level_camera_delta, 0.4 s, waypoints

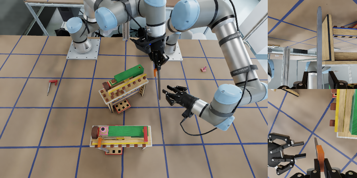R 145 498 418, 21 95 -25, -54 32 78, 11. L 214 614 354, -62 35 70, -75 0 -67, 37. Camera 809, 4 87 50, 100 -4 0

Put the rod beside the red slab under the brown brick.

R481481501504515499489 L533498496499496495528
